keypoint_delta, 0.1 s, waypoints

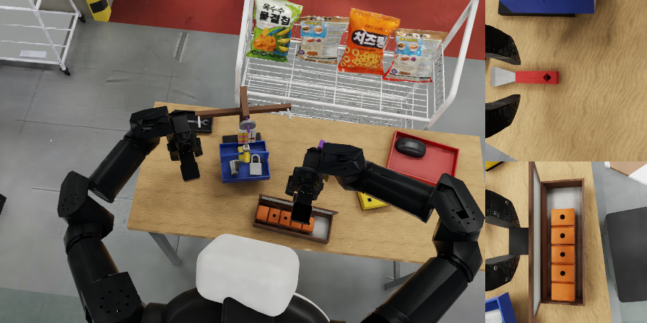R 190 1219 412, 1 100 6, -97 0 23, 35. L -156 1264 557, -3 99 14, -98 0 -22, 47. Camera 1328, 1 92 39, 100 -2 0

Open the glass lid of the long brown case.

R507504528489500481499500479 L501500499495500499503500501
